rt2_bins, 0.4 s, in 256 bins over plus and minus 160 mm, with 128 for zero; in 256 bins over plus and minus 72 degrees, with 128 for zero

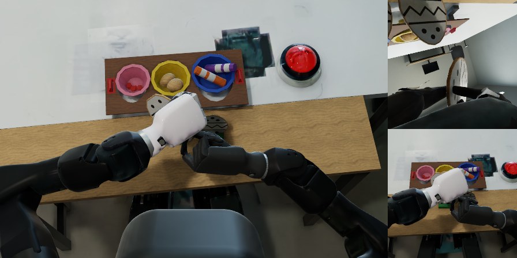R 418 16 189, 72 65 -24, -59 75 30, 3, tips -29 111 167, -34 136 179, -33 98 111, -53 109 113, -68 107 107. L 443 23 226, 57 26 -78, 45 -89 4, 0, tips -25 137 115, -18 167 117, -5 129 78, 15 132 75, 29 136 74. Camera 20 3 1215, 37 0 -93, 0 -100 0

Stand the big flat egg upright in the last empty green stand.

0 128 128 128 128 128 128 152 127 124 130 127 138 131 128 128 128 128 128 128 128 128 128 128 128 128 128 128 128 255 128 128 128 128 128 128 128 128 128 128 128 128 128 128 128
